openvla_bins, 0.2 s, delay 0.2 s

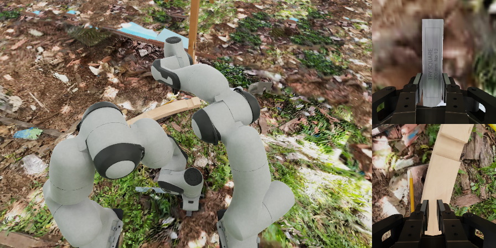R -62 -184 1220, -2 55 83, 59 68 -43, 12. L 18 373 1088, -2 54 84, -100 -5 0, 24. Camera 1140, 2 -55 -84

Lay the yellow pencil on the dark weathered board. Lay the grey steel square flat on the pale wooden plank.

129 128 128 128 128 128 35 127 119 117 128 128 128 1
